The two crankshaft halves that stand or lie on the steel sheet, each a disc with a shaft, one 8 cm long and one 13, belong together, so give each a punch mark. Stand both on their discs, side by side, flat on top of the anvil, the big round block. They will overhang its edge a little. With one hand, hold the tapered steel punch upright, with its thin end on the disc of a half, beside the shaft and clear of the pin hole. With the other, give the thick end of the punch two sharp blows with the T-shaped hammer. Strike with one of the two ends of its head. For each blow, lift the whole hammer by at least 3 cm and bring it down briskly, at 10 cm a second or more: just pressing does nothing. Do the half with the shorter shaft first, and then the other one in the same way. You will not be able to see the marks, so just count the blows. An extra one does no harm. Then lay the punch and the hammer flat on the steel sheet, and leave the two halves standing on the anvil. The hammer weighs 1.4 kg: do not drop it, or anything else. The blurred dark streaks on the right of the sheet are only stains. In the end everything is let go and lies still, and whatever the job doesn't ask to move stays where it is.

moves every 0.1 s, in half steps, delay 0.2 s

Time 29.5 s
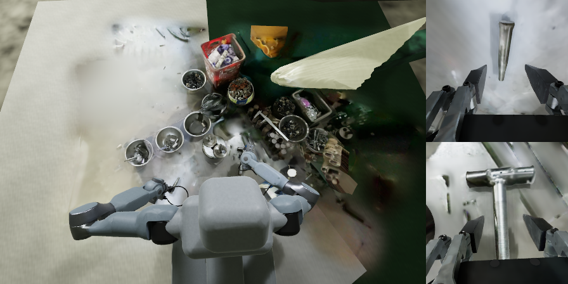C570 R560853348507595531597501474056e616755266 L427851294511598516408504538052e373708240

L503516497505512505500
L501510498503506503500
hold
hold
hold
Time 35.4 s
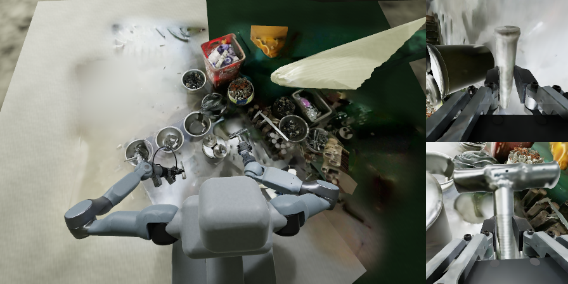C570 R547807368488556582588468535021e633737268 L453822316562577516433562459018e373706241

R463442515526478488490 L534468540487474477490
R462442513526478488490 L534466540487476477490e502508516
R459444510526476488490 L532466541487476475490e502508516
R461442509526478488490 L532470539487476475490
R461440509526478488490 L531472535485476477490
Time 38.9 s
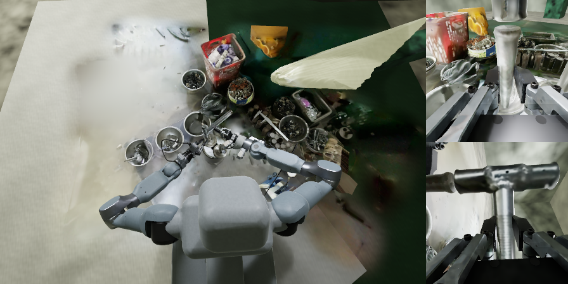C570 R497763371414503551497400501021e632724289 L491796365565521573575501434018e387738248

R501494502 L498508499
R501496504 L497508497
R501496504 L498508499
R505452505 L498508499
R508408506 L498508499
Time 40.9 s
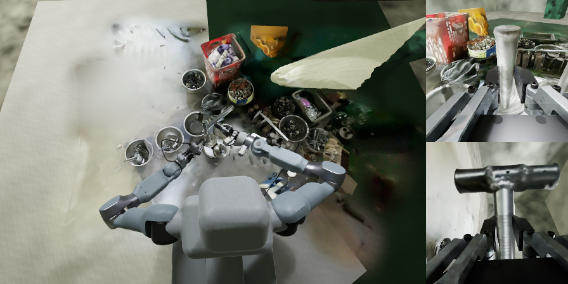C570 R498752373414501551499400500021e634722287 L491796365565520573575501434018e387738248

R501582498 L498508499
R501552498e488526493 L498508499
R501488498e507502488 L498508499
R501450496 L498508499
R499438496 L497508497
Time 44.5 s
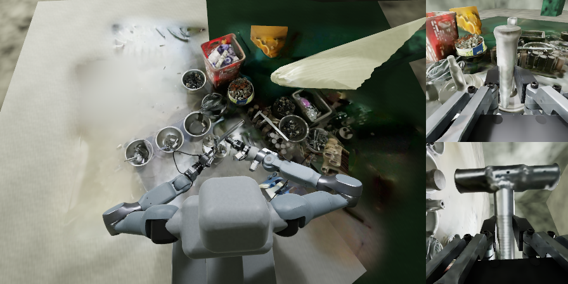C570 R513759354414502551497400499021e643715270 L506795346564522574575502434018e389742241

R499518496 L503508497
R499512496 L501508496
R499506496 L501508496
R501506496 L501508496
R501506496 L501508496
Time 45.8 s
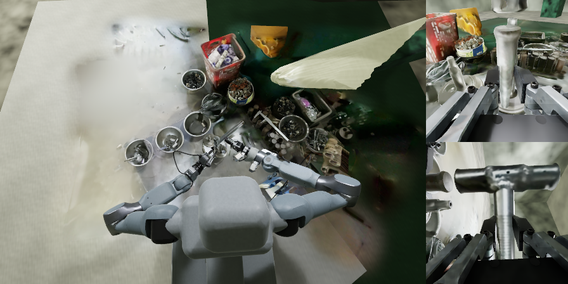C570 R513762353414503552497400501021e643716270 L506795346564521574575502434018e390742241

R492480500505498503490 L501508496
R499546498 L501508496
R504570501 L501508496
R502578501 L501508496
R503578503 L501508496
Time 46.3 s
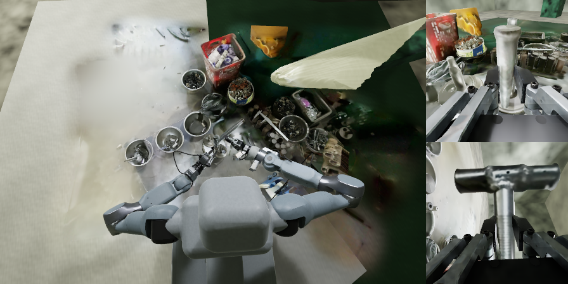C570 R512757353414501551498400499021e644713270 L506795346564521574575502434018e390742241

R503508503 L501508496
R502446501e515476479 L501508496
R502418499e520464476 L501508496
R496400501 L501508496
R495454497 L501508496
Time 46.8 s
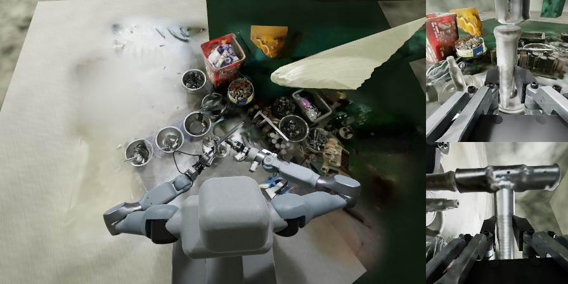C570 R513761353414504552496400501021e643716270 L506795346564521574575502434018e390742241

R498500501 L501508496
R501546502 L501508496
R500568500 L501508496
R502580501 L501508496
R502574501 L501508496
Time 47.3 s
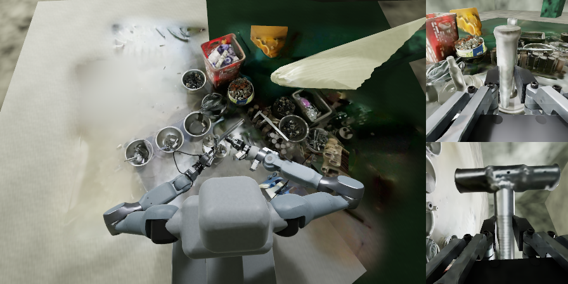C570 R512757353414501551498400499021e644715269 L506795346564521574575502434018e390742241

R503548503 L501508496
R502490501 L501508496
R506454498 L503508495
R504442499 L503508495
R494438502e509484487 L501508496
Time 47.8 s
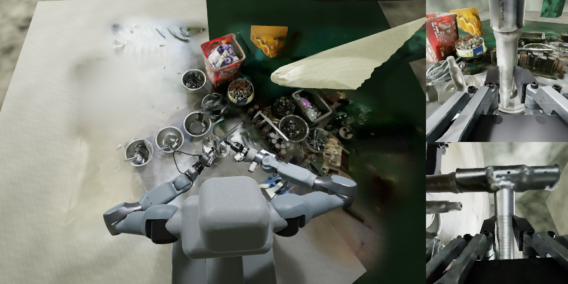C570 R513765353414502551497400500021e642719270 L506795346564521574575502434018e390742241

R494464502e504496491 L501508496
R500488500 L501508496
L501508496
L501508496
L501508496
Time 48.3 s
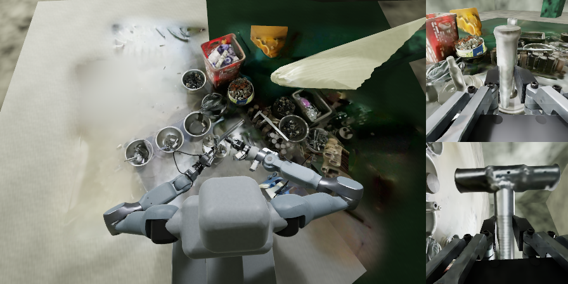C570 R513757353414502551497400500021e644715268 L506795346564521574575502434018e390742241

L501508496
L501508496
L501508496
L501508496
L501508496
L501508496
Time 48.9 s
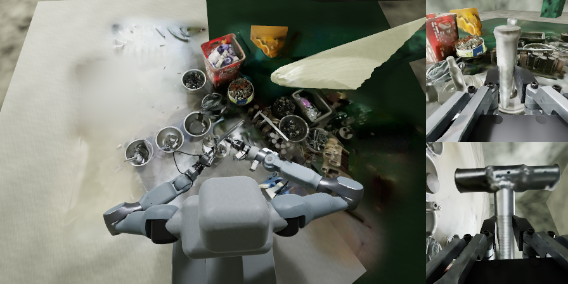C570 R513757353414502551497400500021e644715267 L506795346564521574575502434018e389741241

R501484502495502497490 L492490486499504502490
R502466501491504496490 L482474474499506504490
R508466500481508493490 L475466470498510515490
R512480497472510489490 L477460471500516521490
R521508492469512488490 L477464477503520524490
R526522490470514490490 L476474480503520524490
R533540491472514489490 L474488482503518524490
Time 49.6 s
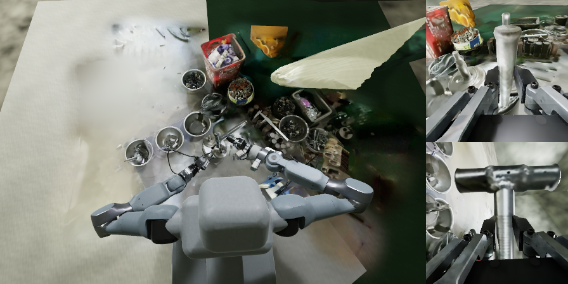C570 R516755353419519556491402520021e647707264 L499794339566533567568511428018e382730240

R537550490472514489490 L471500487503518526490
R537558490474514491490 L469512488503518526490
R536562488477512492490 L470518490501518527490
R534566486477510492490 L469526488501518525490
R534570488477510492490 L471528492503518524490
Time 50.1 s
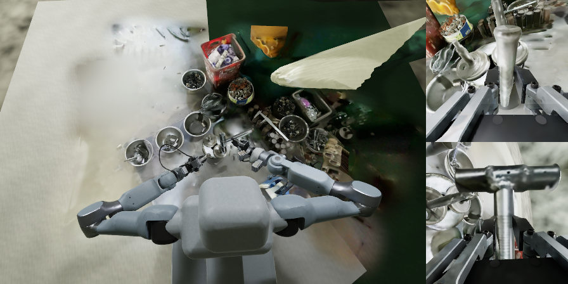C570 R525766352429540559488412545021e649702261 L489799334565551556551526418018e376718241

R537572491479510491490 L467536493501516525490
R537574491479508491490 L469534492500516523490
R535574490479508491490 L469536494500516523490
R533574491479508491490 L469538494500516523490
R533574491479508491490 L469536494500516523490
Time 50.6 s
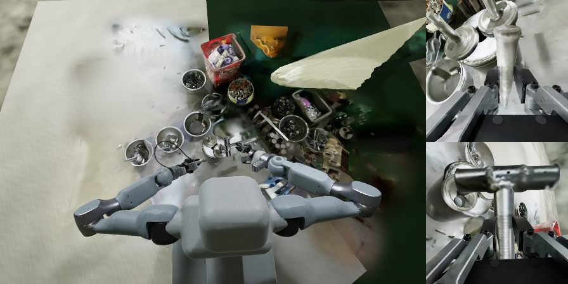C570 R533782349437555555487423562021e649702261 L480810331559567546530535411018e375715243

R533574491479506491490 L471536494500516521490
R533576491481506493490e494528500 L474536495500516521490
R533576491481506493490e494530500 L471538494498518523490
R531574493479506491490 L473538493498518521490
R532574495481506491490 L471538494498516521490
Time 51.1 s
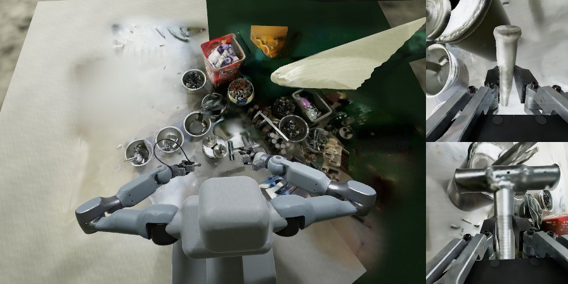C570 R540800347444568548488436576021e648707262 L469822328548579537508538408018e376716245

R530572496481506493490 L471540492498516521490
R531574493479506493490 L473538491498518521490
R531578491479504491490 L470538490498520521490
R529576494481504491490 L470538490496518524490
R527576494479504491490 L470540490496518524490e512526513
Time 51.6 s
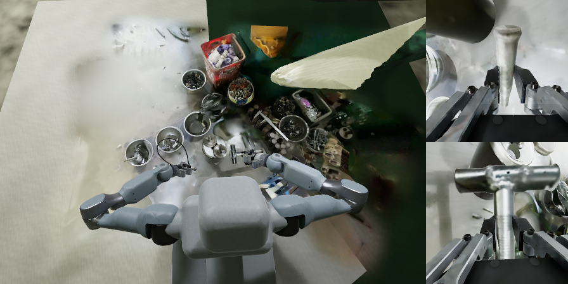C570 R546817345451578538489451586021e645714265 L460835324535590528485535407018e377719249

R529578492477502492490 L476540490496520522490e514528513
R529578494479502491490 L474542489496520522490
R529576494479502491490 L474542489496520524490
R526576490477502492490 L476544488495520524490
R524578491477502492490e472546518 L478544490495520524490
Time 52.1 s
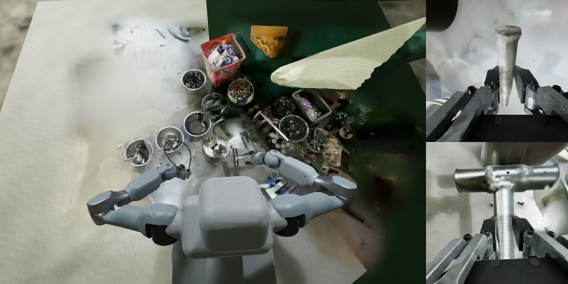C570 R552835344457586525489467594021e641722270 L450847321517597520462525411018e380725253

R525578493477502492490e468548520 L479546491496520524490
R525578493477504492490 L481546491497520526490
R524572491477504492490 L487544491496518524490
R521562492479504491490 L497538497497514520490
R516552491481502493490 L496530499498512515490
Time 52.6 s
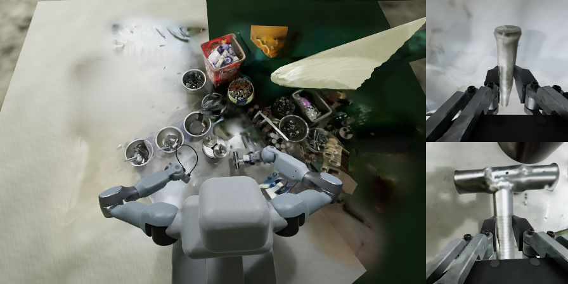C570 R555853343462592510490485598021e633733275 L443859317496599515443510419018e386733260

R514530492488500495490 L499512502498508509490
R514526492491500496490 L501510502499504504490
R510528491491500496490 L504510505501504504490
R509530487491502496490 L503512503499504504490
R508526485491500496490 L502510501499504504490
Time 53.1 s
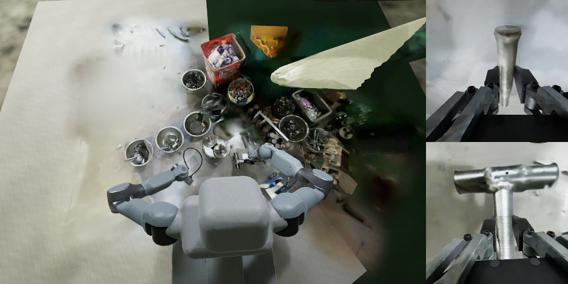C570 R557861344465594502491495600021e627738280 L441866317487598514436502423018e391738264

R511522487491500496490 L504508505
R511522487491500496490 L504506505501502502490
R509516487493500498490 L503502503
R509516487493500498490 L503504503
R507518488 L505506503
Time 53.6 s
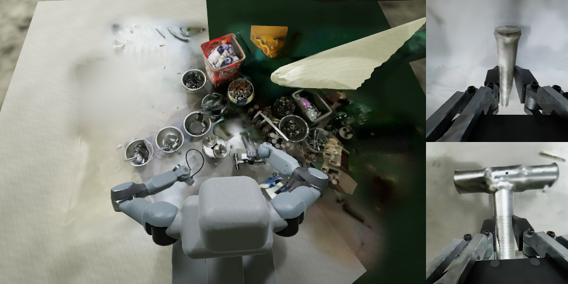C570 R557866343467594499493499600021e624740282 L441869316484598514435500424018e393740265

R506514486 L505504503
R508508485 L507500502
R508506485 L506498500
R508506485 L506498500
R508506485 L506498500
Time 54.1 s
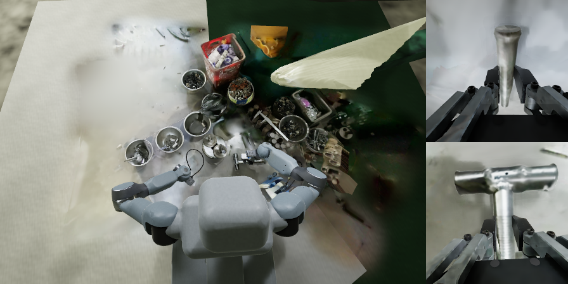C570 R557867344467594498493500600021e623741283 L441870317484598514435500424018e393741266

R508506485 L506498500
R507506490 L504498501
R505504495 L504498501
R503502497
R503502495
R501502496
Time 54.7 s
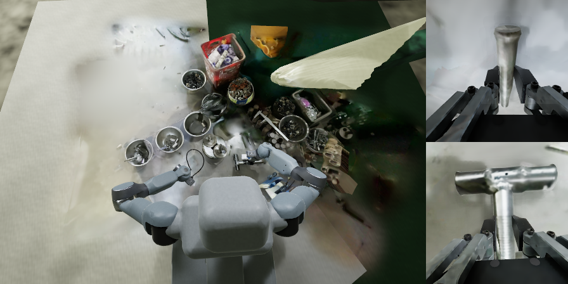C570 R558868342467594496493501600021e623741283 L442870317484598514434500424018e393741266

R501502498
R501502498500498500530 L500500500500502500533
R501502498500500500530 L500500500500502500533
R503504497500500500526 L498500501500500500528
R503504495499500498509 L498500501500500500510
R503504495
R501502496
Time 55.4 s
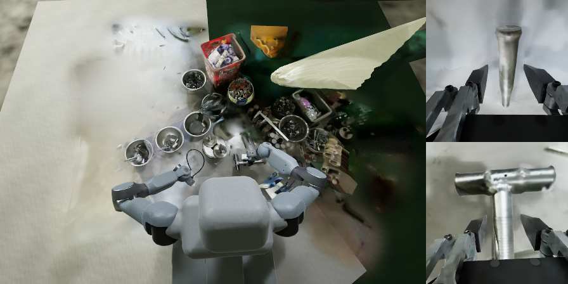C570 R558868343467594496493501600049e623741283 L442870317484598514434500425049e393741266

R501502496
hold
R504484499500500500510 L501482498500500500510
R506466500500500500510 L503464497500500500510
R511436503500500500507 L507436496500500500507
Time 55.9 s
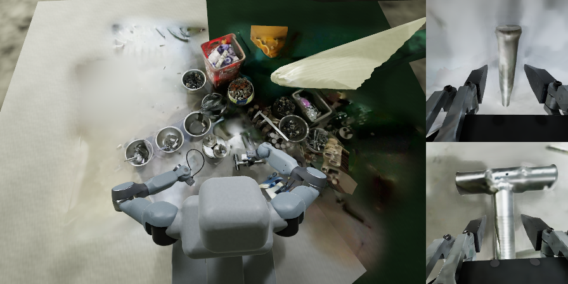C570 R558868342468595496492502600052e623740283 L442869317484598514434500425051e393740266

R511414509 L512418497
R508408512 L515412500
R505410509 L516414499
R502432508 L512436499
R503454510 L511458501
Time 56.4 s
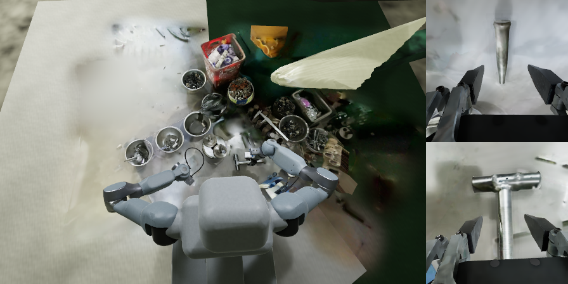C570 R562851341468595495493503600060e631733280 L442852315484598514434499425059e388733265

R499478504 L506480498
R500490506 L502492499
R499496504
R500496506
R500496506
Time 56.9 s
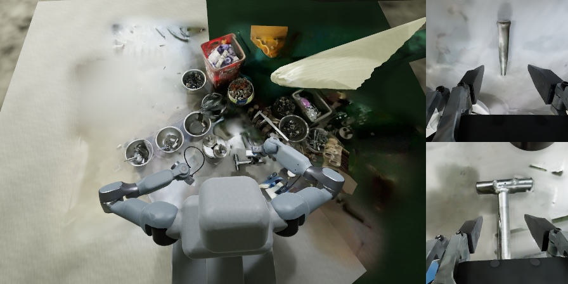C570 R562844342468595496492502600060e634728279 L444845315484598514434500425059e385730264

R500496506
R499496504
hold
hold
hold
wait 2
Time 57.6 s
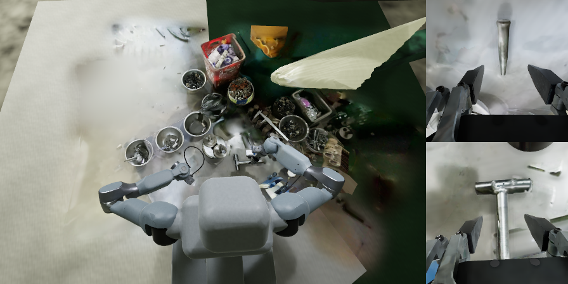C570 R562844342468595496492502600060e634728279 L444845315484598514434500425059e385730264

hold
hold
hold
hold
hold
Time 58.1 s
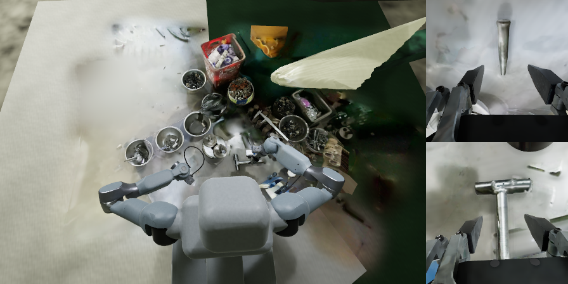C570 R562843342468595496492502600060e634728279 L444845315484598514434500425059e385730264

hold
hold
hold
hold
